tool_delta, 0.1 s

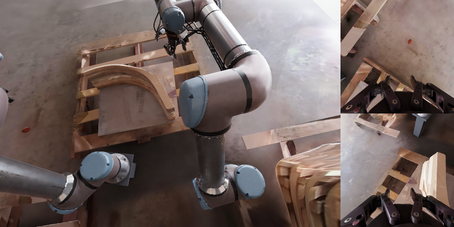R 19 650 641, 22 97 -6, -77 14 -63, 66. L -883 654 394, -2 100 5, -68 -6 73, 67. Camera 1079, -5 92 39, 100 5 0

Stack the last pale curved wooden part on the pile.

R537440518499501509501 L500500500500500500499
